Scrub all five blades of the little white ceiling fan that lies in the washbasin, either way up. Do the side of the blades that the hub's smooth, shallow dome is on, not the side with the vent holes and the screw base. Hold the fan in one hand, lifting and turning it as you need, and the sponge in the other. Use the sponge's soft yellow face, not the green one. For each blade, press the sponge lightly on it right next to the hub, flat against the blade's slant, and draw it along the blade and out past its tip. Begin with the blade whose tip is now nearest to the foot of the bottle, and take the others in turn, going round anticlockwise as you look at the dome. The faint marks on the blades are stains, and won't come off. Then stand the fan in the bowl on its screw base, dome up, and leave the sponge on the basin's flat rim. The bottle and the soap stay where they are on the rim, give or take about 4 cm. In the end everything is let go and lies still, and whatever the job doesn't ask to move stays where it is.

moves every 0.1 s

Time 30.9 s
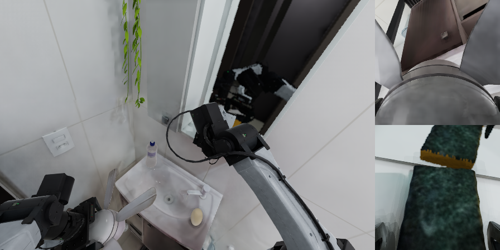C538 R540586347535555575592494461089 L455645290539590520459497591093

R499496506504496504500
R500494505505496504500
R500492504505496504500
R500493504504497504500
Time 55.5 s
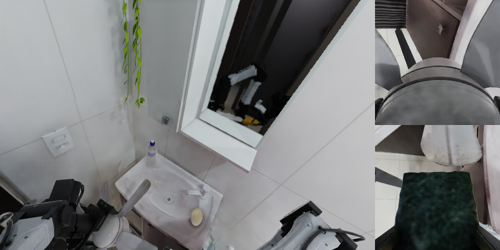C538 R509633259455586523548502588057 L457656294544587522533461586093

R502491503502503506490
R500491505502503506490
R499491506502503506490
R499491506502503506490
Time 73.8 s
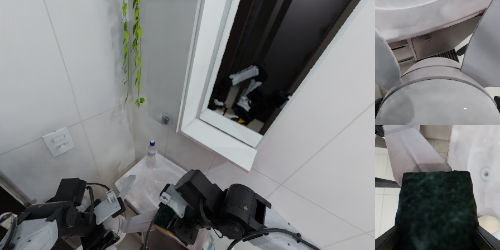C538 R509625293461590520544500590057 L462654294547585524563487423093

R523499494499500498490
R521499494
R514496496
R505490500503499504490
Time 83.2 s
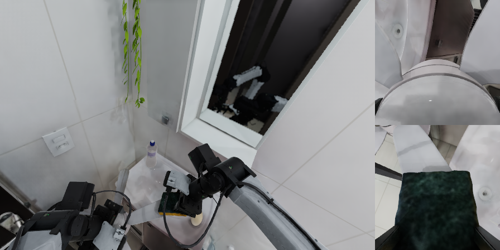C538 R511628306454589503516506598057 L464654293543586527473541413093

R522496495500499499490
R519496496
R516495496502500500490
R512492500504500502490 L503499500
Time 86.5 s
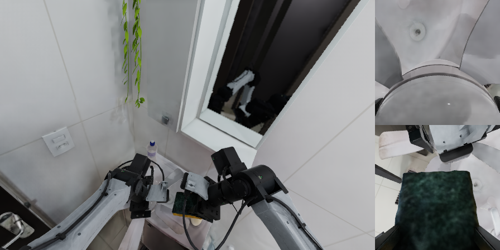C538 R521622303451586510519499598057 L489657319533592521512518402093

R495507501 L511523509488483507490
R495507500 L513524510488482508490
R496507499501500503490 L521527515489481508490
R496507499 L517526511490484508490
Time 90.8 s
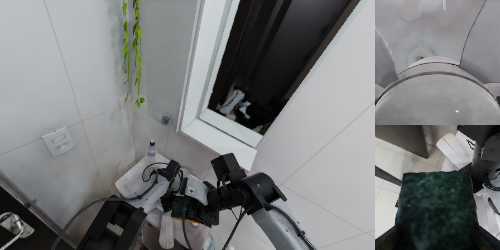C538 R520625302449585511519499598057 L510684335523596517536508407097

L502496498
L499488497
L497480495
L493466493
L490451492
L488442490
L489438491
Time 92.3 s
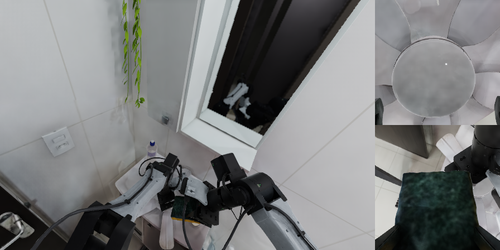C538 R520625302449585511519499598057 L506671330522596515536507407097

L503486504503501497500
L503496500
L502503498
L501505498
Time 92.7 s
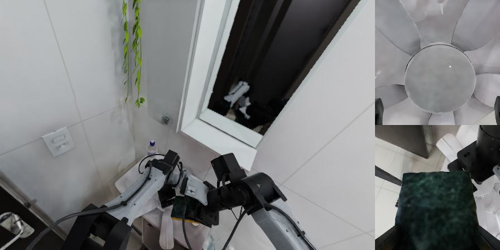C538 R521625301449585511519499598057 L507666332524595518535509407097

L500505498
L500505498
L499505498
L499505498
L499505498
L499505497
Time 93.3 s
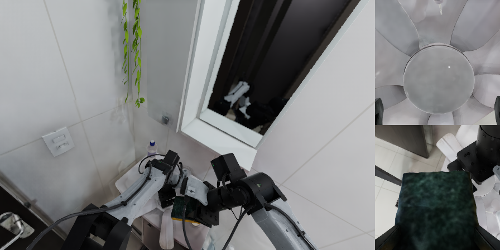C538 R521625301449585511519499598057 L507666332525595518535509407097

L499505498
L499504498
L499502500
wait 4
R498499510500507500490 L486496502499494497500
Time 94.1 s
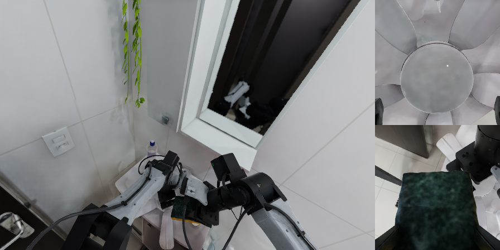C538 R521625301449585511519499598057 L506667331524595517535508407097

R496498519500514499490 L473491505499488493500
R495498524500516499490 L468487506500486491500
R491497531502518501490 L466476507502484491500
R489496536503520502490 L470469507505484491500
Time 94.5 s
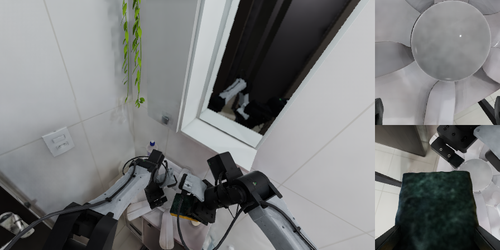C538 R520626304452587514531502595057 L493667330526595515548501412097

R487494539504520503490 L469468504505484491500
R489494535504517502490 L478475503504487492500
R486495537505518503490 L478475500503487494500
R483495540507518504490 L475475496502485496500
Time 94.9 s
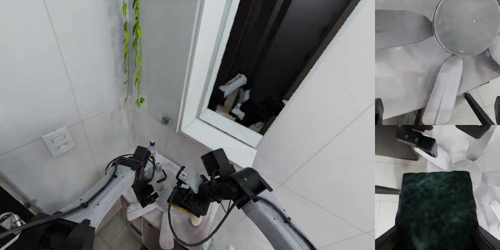C538 R517627311455587520545503589057 L484661329528594520560499420097

R480496544507520506490 L471473490502483498500
R483497539507517505490 L477474492502486498500
R480502541507518506490 L478472490502485499500
R476507544507519507490 L478471486501484500500
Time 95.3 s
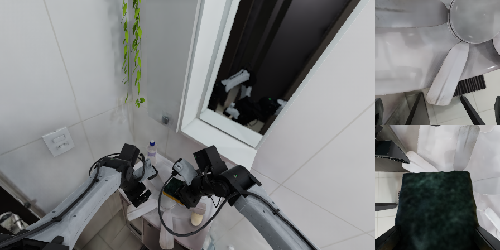C538 R513628317455585528556502583057 L476655327528593525569499427097

R473510547507521507490 L476471482500483501500
R471513549508521508490 L476468483500482501500
R469512549510521510490 L478470483500483502500
R469513550510521510490 L480474482499483502500
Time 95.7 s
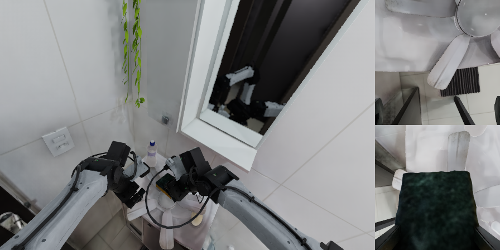C538 R504637327458583536569504572057 L470645322525592530579498439097

R474506544510518510490 L484481484499486503500
R473507543511518510490 L484482485499486502500
R472509542511519511490 L483481485499486502500
R468515543511519511490 L481478484499485502500
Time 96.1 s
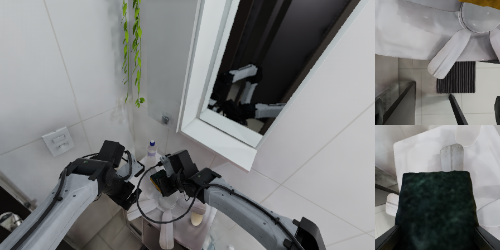C538 R497644334459580544579506562057 L466640318521593531586498448097

R474510539510517509490 L484480487499487502500
R473508539511518510490 L485479488499486502500
R471508540512519511490 L485479488500485502500
R468514540512520511490 L483474489501484502500
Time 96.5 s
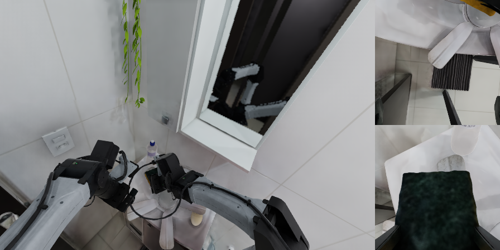C538 R489652341462577552586507551057 L463636313519594530591495458097

R474512535510517509490 L485474492503486503500
R474510534512518509490 L485474492503485503500
R471508535513520510490 L486474492503484503500
R466511536514521510490 L485471491504483503500
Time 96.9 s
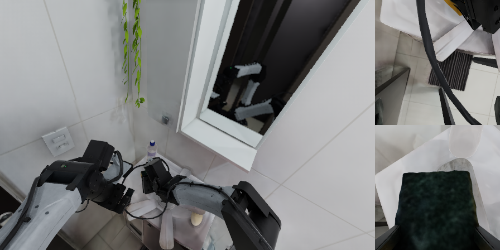C538 R482662345468575559591508540057 L461632309515594531595496468097

R472502533513517509490 L486474494504486503500
R471498533515518511490 L487474494505485503500
R468497532517519512490 L488475492505484504500
R461506530518520511490 L488474489505483504500
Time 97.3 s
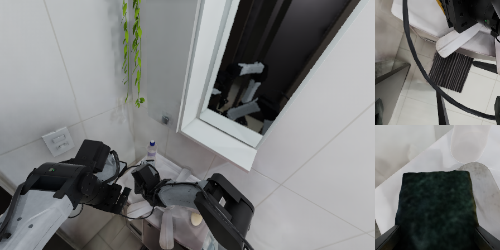C538 R474669349474569567595508529057 L458628306510594533598497480097

R462514524516518510490 L489475488506484504500
R465515521516517509490 L491477488506485504500
R469511520515516510490 L493481489506487504500
R477502520514513509490 L495487492504490504500
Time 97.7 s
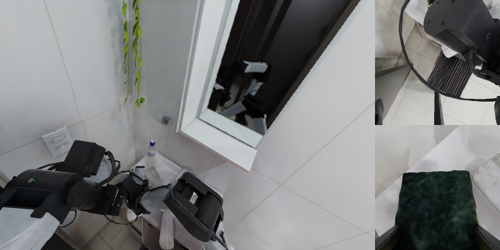C538 R464680349479564574598508520057 L457622303505592539600498491097

R483502521511509508490 L497492496503493503500
R488503523509506506490 L498496499502496503500
R489506524508504505490 L499496500502497502500
R491508522507504503490 L499496500503498502500
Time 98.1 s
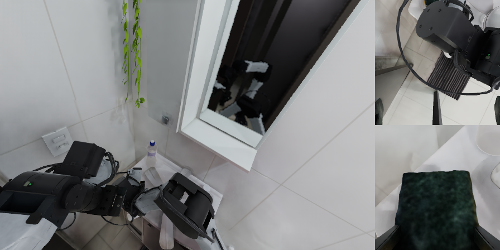C538 R461684351479561576598510519057 L457622302504592539600499493097

R492504520506503503490 L499496500503498502500
R494502518506503503490 L499495501503498502500
R496501518506503503490 L499494502503498502500
R497503518506503502490 L499493502503499502500
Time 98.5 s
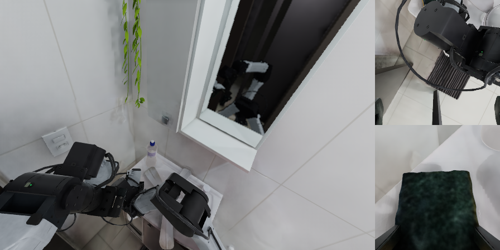C538 R460686352479561576598510519057 L457622302504592539600499494097

R498505518505504502490 L499493502503499502500
R499504518505504502490 L499494502503499502500
R499503518505504502490 L499495503503499502500
R499501518505504503490 L499497503
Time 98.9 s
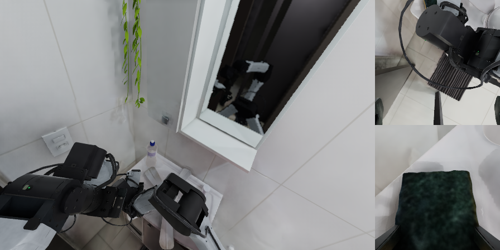C538 R460688352479561576598509519057 L457621302502592540600501494097

R500500518505504503490 L499498504
R501500517505504502490 L500498504
R501500516505504502490 L501498503
R500500516505504502490 L501498503
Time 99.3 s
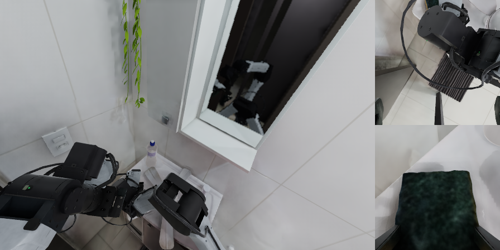C538 R459688352479561576598510519057 L456621302501591541600501495097

R501500516505504502490 L501499502
R502500513504504501490
R503500508503503500490
R503500505
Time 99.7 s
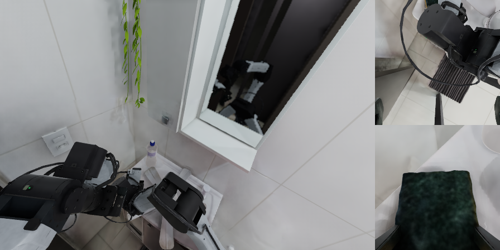C538 R459689356480558579598511516057 L457620303501591541600501495097

R502499502
hold
hold
hold
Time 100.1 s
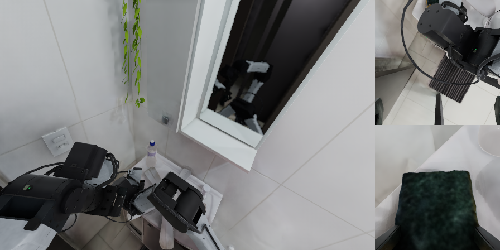C538 R460689357481557580598511515057 L457620303501591541600501495097

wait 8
R499502499
R499505499
R499505499500499500532
R499505499500499500532
R499505499500499500522
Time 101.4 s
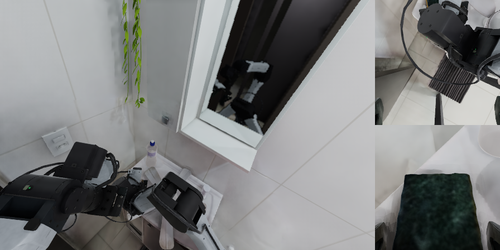C538 R460689357481557580598511516088 L457620303501591541600501495097

R499505499
R499505499
R499504499
R501493494
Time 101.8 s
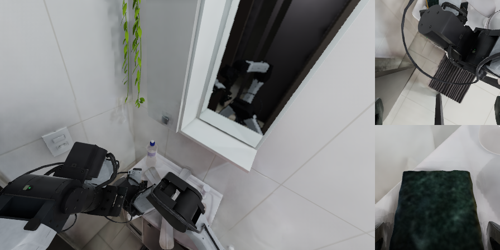C538 R460690357481557580598510516088 L457620303501591541600501495097

R502482489
R504467483
R506453477
R503445477
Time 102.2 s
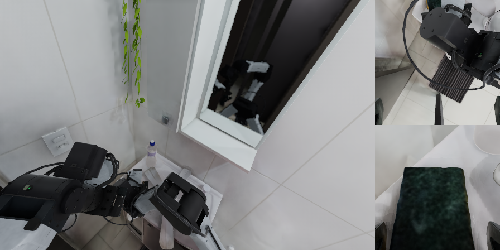C538 R462687354482559579598508517088 L457620303501591541600501495097

R504448480
R508469486
R512487489498503498500
R511496491498503497500
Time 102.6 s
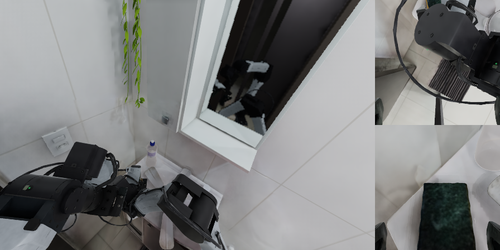C538 R460675351479556580598511518088 L457620303501591541600501495097

R510495492498502498500
R508493493
R507492493
R505491495
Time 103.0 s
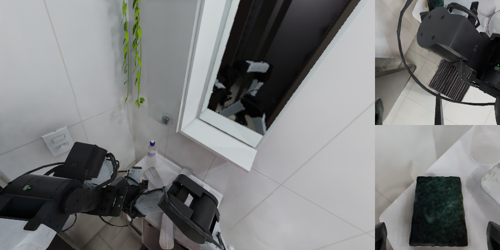C538 R462676349481558579598509516088 L457620303501591541600501495097

R502490497
R501493499
R501499500
R501502500
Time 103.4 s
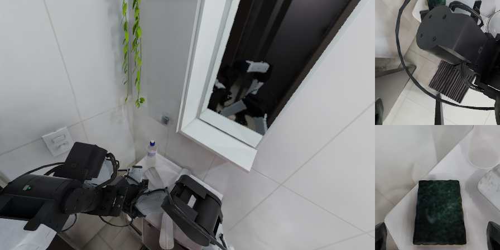C538 R462673349481557580598511516088 L457620303501591541600501495097

R500502500
hold
hold
hold
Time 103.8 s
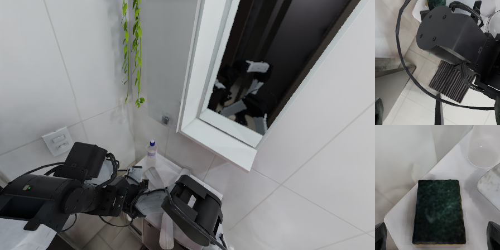C538 R462674349481558580598510516088 L457620303501591542600501495097

hold
hold
hold
hold
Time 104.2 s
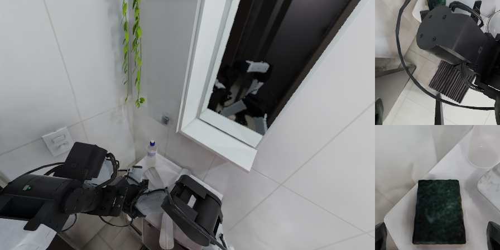C538 R462674349481558580598510516088 L457620303501591542600501495097

hold
hold
hold
hold
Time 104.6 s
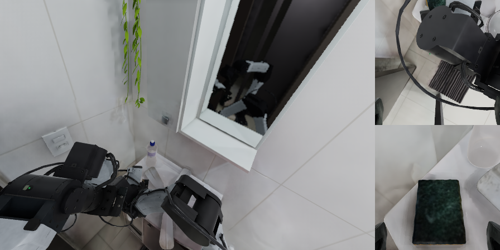C538 R462674349481558580598510516088 L457620303501591542600501495097

done
